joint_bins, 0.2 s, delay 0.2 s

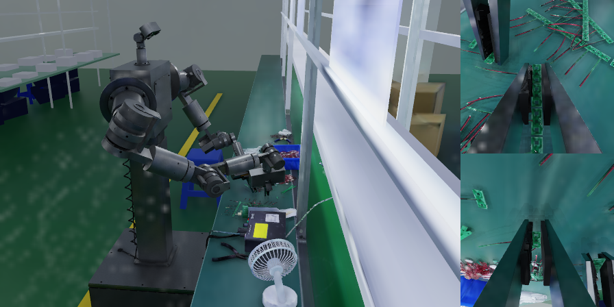R joints 146 -99 -98 -36 16 84 102, 503 42 25, 0 42 -91, -96 -27 -12, 8. L joints 61 75 -28 -95 -13 60 -24, 443 51 36, 41 -60 -69, -84 -54 -3, 8. Camera 513 -1777 891, -10 93 -34, 99 10 0

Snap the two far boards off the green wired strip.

135 125 125 140 123 128 130 6 130 128 128 130 130 125 128 6
